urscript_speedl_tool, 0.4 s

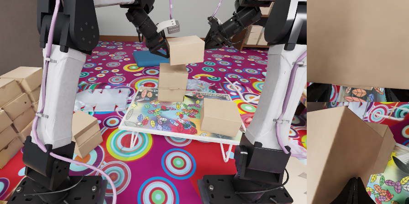R 199 162 619, -62 69 38, 78 53 33, 0. L 54 179 617, 64 74 21, 4 24 -97, 58. Camera 623, 1 57 82, 100 -2 0

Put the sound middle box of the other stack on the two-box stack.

speedl(in_tool([0.042, 0.035, 0.140, 0.05, -0.03, -0.10]), a=5) # right
rq_move(255) # right
speedl(in_tool([-0.121, -0.056, 0.030, 0.09, -0.01, -0.04]), a=5) # left
rq_move(87) # left
